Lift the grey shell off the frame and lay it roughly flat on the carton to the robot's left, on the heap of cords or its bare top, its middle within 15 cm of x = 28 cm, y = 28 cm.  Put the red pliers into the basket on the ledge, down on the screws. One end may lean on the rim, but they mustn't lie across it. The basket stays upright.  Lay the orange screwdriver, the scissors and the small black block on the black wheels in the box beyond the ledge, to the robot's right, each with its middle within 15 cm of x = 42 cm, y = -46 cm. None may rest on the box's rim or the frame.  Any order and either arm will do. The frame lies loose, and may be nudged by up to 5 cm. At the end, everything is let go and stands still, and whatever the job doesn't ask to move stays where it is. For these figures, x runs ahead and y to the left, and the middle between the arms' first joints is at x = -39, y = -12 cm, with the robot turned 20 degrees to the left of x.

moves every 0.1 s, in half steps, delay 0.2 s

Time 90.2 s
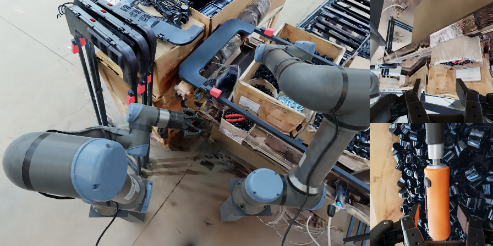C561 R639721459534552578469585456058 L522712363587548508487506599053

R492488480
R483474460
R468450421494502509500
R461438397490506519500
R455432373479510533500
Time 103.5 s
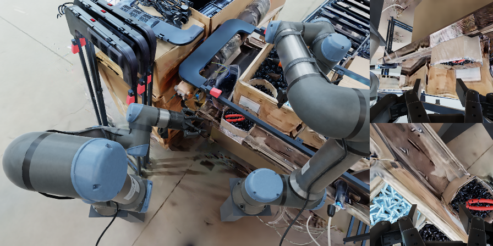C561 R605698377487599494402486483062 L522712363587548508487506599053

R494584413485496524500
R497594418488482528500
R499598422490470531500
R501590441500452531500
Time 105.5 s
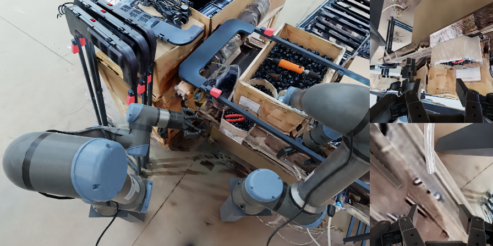C561 R617749343477597501405478476061 L522712363587548508487506599053

R603510440490542486500
R596512443490524486500
R583508449492516486500
R557502460492510488500
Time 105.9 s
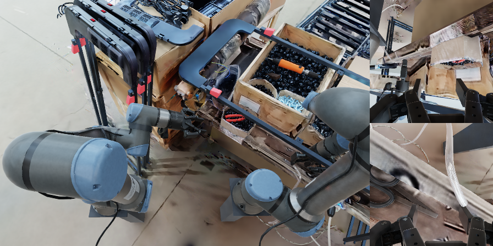C561 R633750333486599501402486510061 L522712363587548508487506599053

R543496467493510493500
R519496483494506497500
R509498494
hold
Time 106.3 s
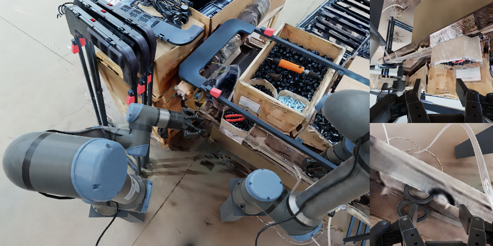C561 R644750326492600497402493518061 L522712363587548508487506599053

hold
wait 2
R504500489498510500500
R510496481494520497500
R518496469489534496500
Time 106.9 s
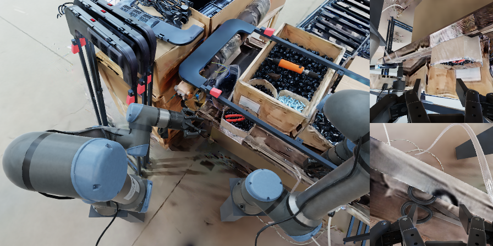C561 R644750326493600496402493519061 L522712363587548508487506599053

R522498468484540497500
R521508467486542497500
R515516472491536496500
R507524483494522497500
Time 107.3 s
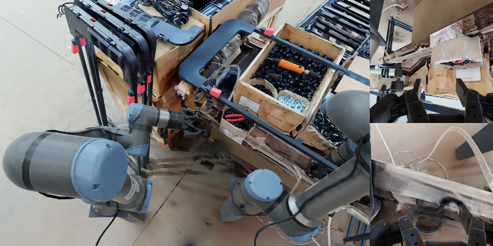C561 R647750321493599491408497538061 L522712363587548508487506599053

R502528490498508498500
R498522498
R498514498
R500504500500500500460
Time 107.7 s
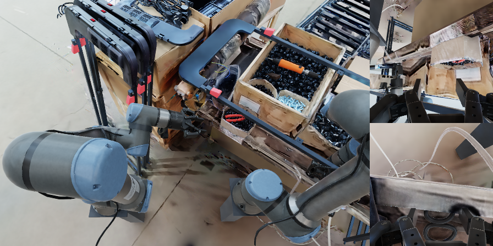C561 R649753318493599488413500550061 L522712363587548508487506599053

R500502500500500500460
R500500500500500500460
R500498500500500500460
R500486500500500500469
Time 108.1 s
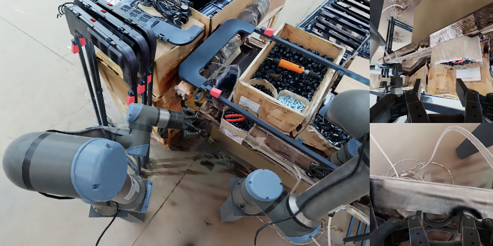C561 R649755318494599489413500549038 L522712363587548508487506599053

R500474500500500500480
R500476500500500500495
R500488500
hold
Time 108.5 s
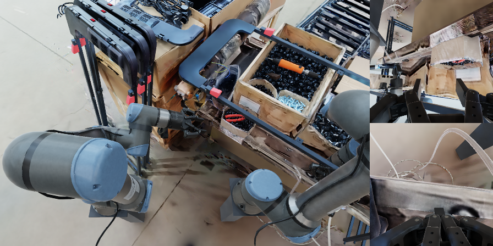C561 R648753318493599488413500549000 L522712363587548508487506599053

hold
hold
R504500503502492500540
R505500507506484503540
R508502510511468506540
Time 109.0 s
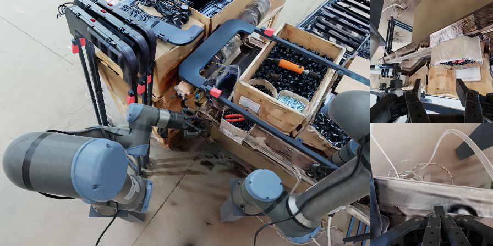C561 R648752318493599488413500549000 L522712363587548508487506599053

R510502512515458507540
R510504512518450503534
R510502514520448502521
R510502512521450496509
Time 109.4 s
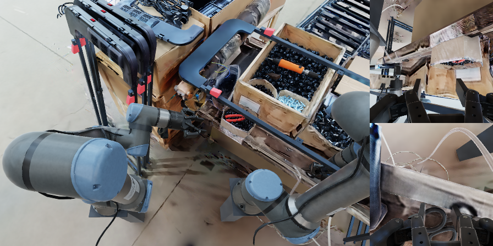C561 R650752319492599494405494531045 L522712363587548508487506599053

R508500512522454492500
R506500509518462489500
R505500507516468491500
R503500505509478494500
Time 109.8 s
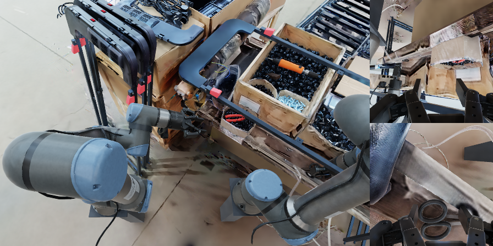C561 R651752322494600503400494503060 L522712363587548508487506599053

R503500505507484493500
R502500502503494496500
hold
hold
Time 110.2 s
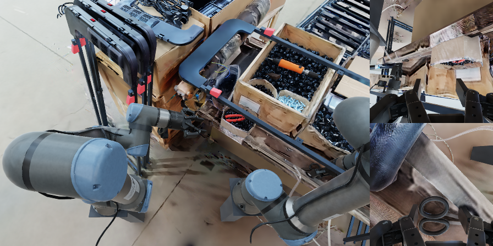C561 R652752323498599510401500486060 L522712363587548508487506599053

hold
R497500493495508507500
R495498485489518514500
R495498475479536523500
R493496470473548525500
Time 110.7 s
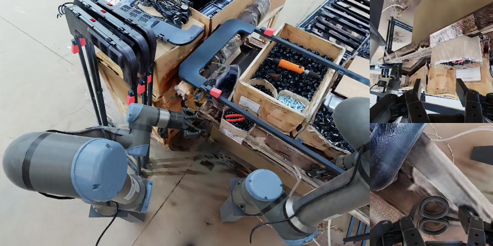C561 R652752322497600509401498488060 L522712363587548508487506599053

R497498473474562519460
R498498479478568510460
R502502488484574501461
R503502494484574497477
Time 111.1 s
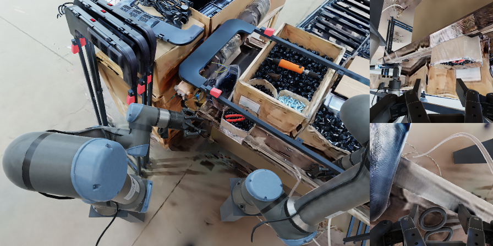C561 R651751318485599498403486520051 L522712363587548508487506599053

R506502499487574493492
R508502502488572490500
R511502508492570486500
R510502510495568483500
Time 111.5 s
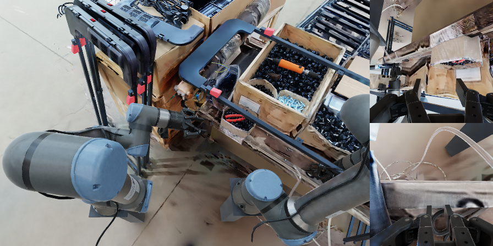C561 R652751317485599495423491563020 L522712363587548508487506599053

R510500512499558482500
R510500510504546480500
R508500510505532485500
R507500507504522489500
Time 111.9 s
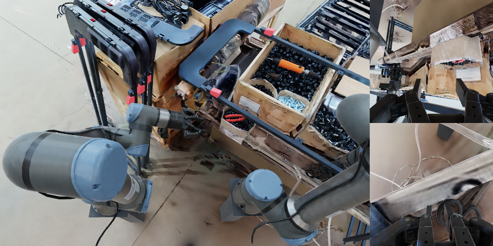C561 R653751318494600497453500588020 L522712363587548508487506599053

R503500505503512494500
hold
hold
hold
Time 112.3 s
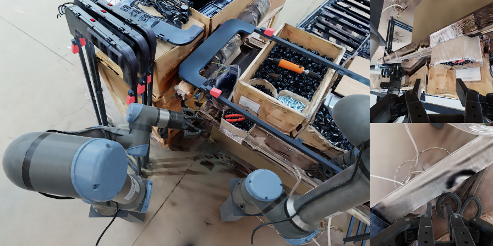C561 R655751319500600500465500594020 L522712363587548508487506599053

hold
R500502500
R500504500
R500506500
R500506500
R498508500
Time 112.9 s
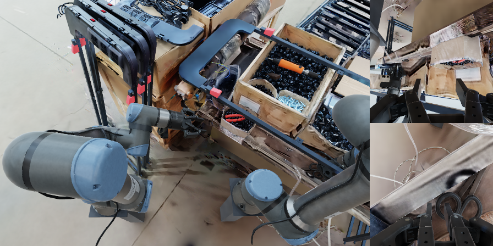C561 R655752320501600501465500594020 L522712363587548508487506599053

R498508500
R498508500
R500508500
R500508500
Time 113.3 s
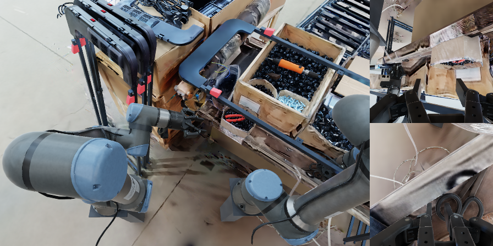C561 R655753320501600501465500594020 L522712363587548508487506599053

R500508502
R500500500
hold
R500498500
R500496500
R500494500
R502496500
hold
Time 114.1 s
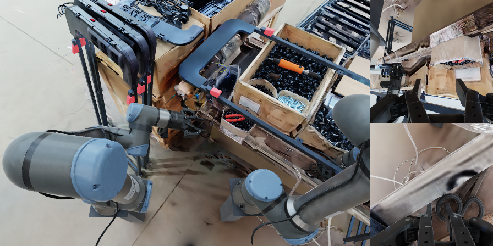C561 R654753319500600500465500594020 L522712363587548508487506599053

hold
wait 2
R496496499495494503500
R490492498489486506500
R485496495484466509540
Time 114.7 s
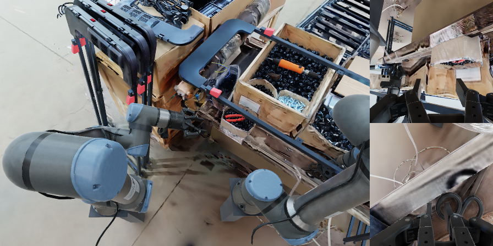C561 R655752319500600500465500594020 L522712363587548508487506599053

R483502495484448511540
R487504495490434510540
R490502500494430509534
R494502499501432506522
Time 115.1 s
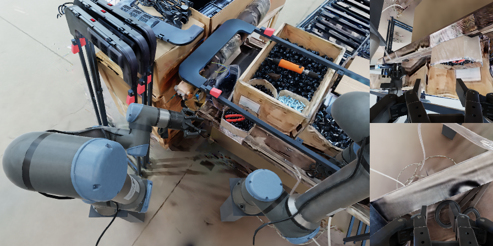C561 R652752319496600491445505583039 L522712363587548508487506599053

R496504499503434507509
R498504498503444505500
R500504500506450503500
R500504500504466501500
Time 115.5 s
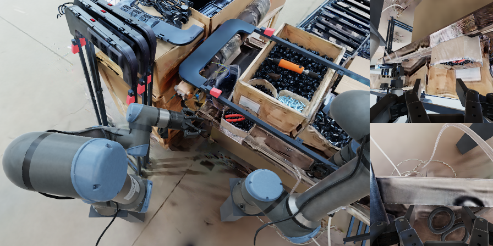C561 R651752319496599489415502553068 L522712363587548508487506599053

R500502500504474501500
R500500500502488500500
hold
hold
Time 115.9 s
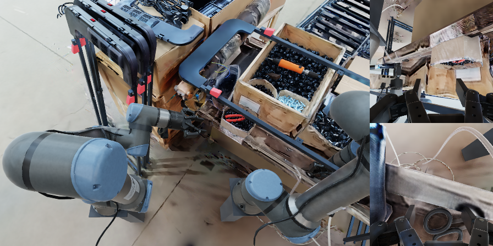C561 R651753318496599491406500534068 L522712363587548508487506599053

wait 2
R500502500
R500504498
R500506498
R498506498
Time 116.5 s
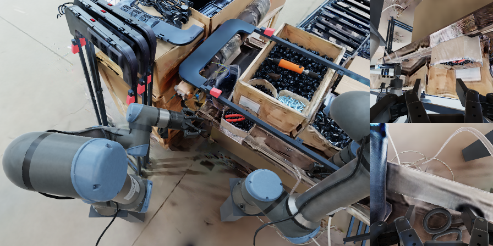C561 R651753319497600491406500533068 L522712363587548508487506599053

R498508500498502500500
R498508500
R500508500
R498506500
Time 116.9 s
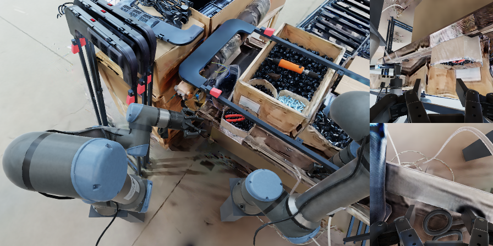C561 R651753318497600491406500533068 L522712363587548508487506599053

R498506500
R498506500
R500506500
R500506500
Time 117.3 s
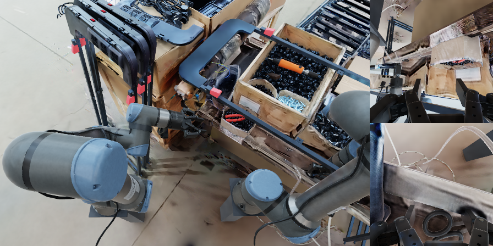C561 R651754318497600491406500534068 L522712363587548508487506599053

R498508498
R498508498
R498508498
R500506500
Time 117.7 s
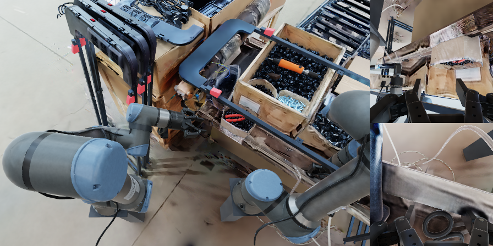C561 R651755318497600491406500534068 L522712363587548508487506599053

R500504502
R497502504500500498500
R497502506
R497500506
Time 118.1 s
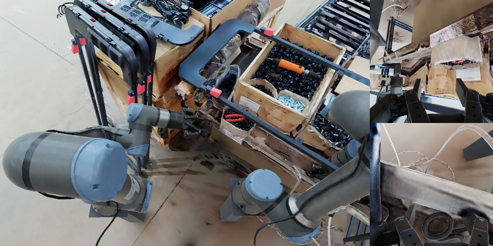C561 R651756318497600491406500534068 L522712363587548508487506599053

R499500506502500500500
R497500506
R497500506
R497500506
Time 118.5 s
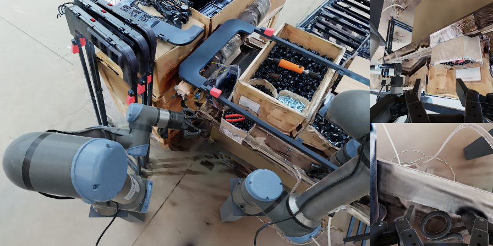C561 R651756319498600491406501534068 L522712363587548508487506599053

R499500506502500498500
R499500506
R499500506
R497500506
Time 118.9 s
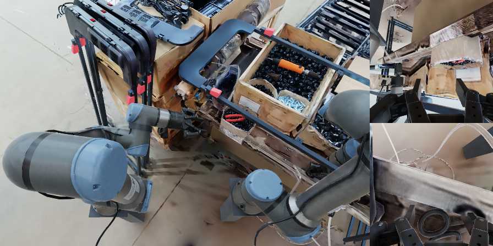C561 R650756320498600492406501534068 L522712363587548508487506599053

R497500506
R497500506502500500500
R497500506
R497500507
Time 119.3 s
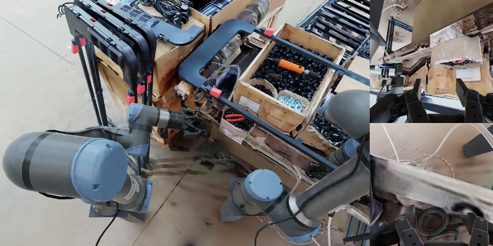C561 R650756321498600493406501534068 L522712363587548508487506599053

R497500506502500498500
R498500508
R499500506
R499500506
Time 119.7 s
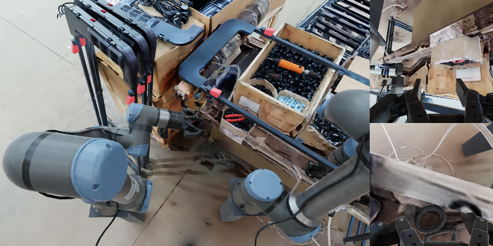C561 R649756322499600494406501534068 L522712363587548508487506599053

R497500506
R497500506502500500500
R497500506
R499500506
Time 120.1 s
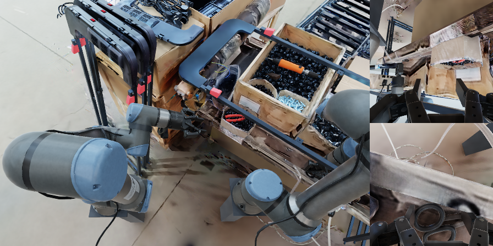C561 R649756323499600495406501534068 L522712363587548508487506599053

R499500506
R498500508502500498500
R499500506
hold
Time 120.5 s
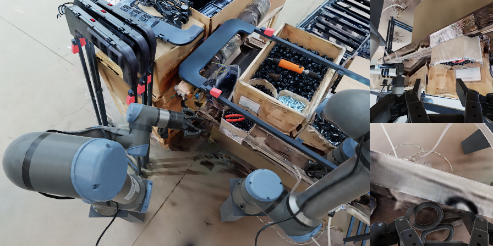C561 R649756323499600495406500534068 L522712363587548508487506599053

hold
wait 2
R502500498502494500500
R507498497504488501500
R513496496508480500500
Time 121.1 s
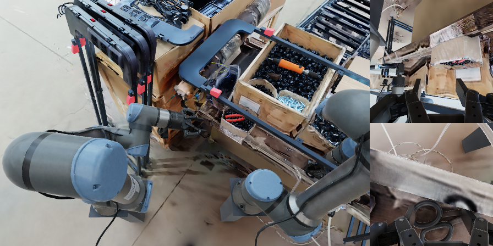C561 R649756324499600497406501534068 L522712363587548508487506599053

R518494499511476498500
R516494501511474498500
R514496503509476498500
R509498504507484497500
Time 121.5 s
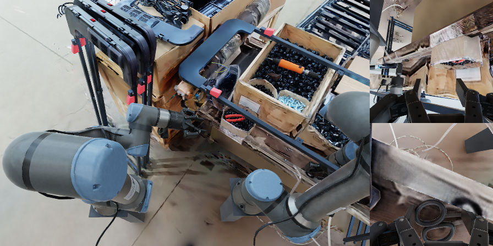C561 R650756324500600501402499522068 L522712363587548508487506599053

R507498503507488497500
R506498501502494498460
R502498500502496500460
R502500500500500500460
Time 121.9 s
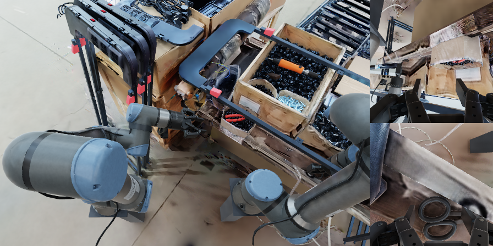C561 R652755324501600505401500512067 L522712363587548508487506599053

R500502500500500500460
R502502498500500500460
R500502500500500500460
R500500500500500500460
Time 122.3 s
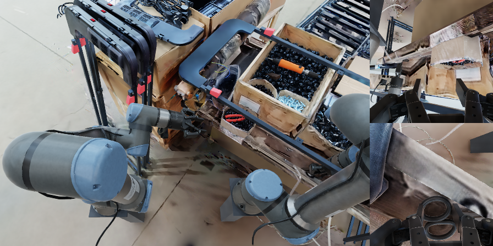C561 R652755324501600506401500511043 L522712363587548508487506599053

hold
hold
hold
hold
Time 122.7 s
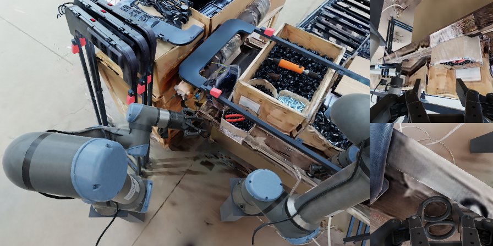C561 R652755324501600505401500511043 L522712363587548508487506599053

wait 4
R496492497495506503490
R493484497493514507490
R489478496488522508490
R486480497488524508490
R488486498491520506490
R492490500493514505490
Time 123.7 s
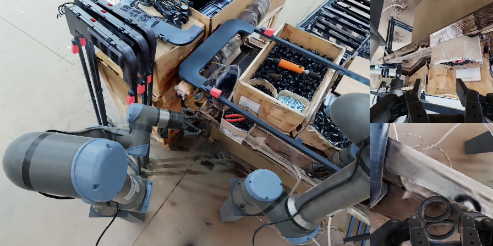C561 R651752324497600501402497520043 L522712363587548508487506599053

R496496499498508502490
hold
hold
hold
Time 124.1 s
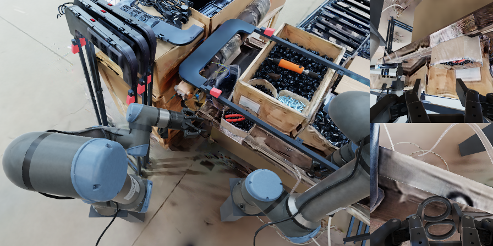C561 R650751323495600497404496528043 L522712363587548508487506599053

hold
R477496514508494512490
R454494528516488523490
R419492552524480533490
R400494562526478535490
R386494572521472528490
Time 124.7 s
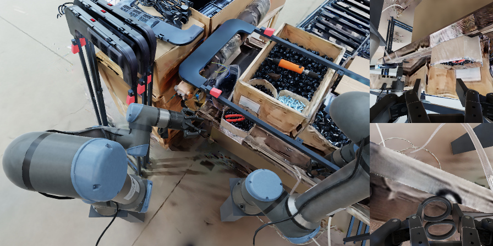C561 R646750326489599501404489525043 L522712363587548508487506599053

R385496570517470518490
R393496567513454505490
R402494563515442499490
R427494553511434498490
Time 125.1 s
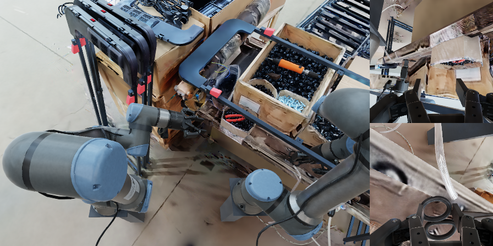C561 R625749339470595512405469504043 L522712363587548508487506599053

R443496544508436500490
R464496530504446501490
R471496523502454500490
R479492516500462502490
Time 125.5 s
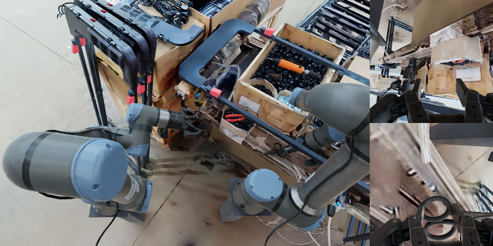C561 R612748348467594506411471466043 L522712363587548508487506599053

R479488516498462502490
R480474510494462501490
R480464506490462500490
R486444499485472501490
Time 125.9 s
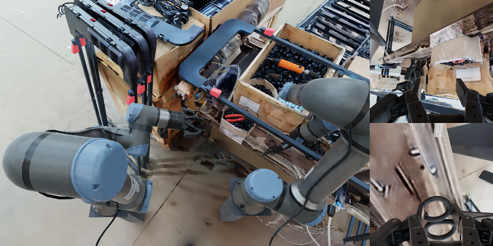C561 R608746351466594497422470445043 L522712363587548508487506599053

R490434498481480503490
R499414494474506499490
R505406493470524496490
R511410498472550487490
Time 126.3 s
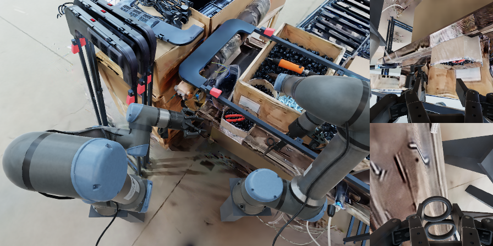C561 R605736351467593483432464437043 L522712363587548508487506599053

R509424506477558479490
R507440516483566472490
R506446520487566471490
R509444526493566470490
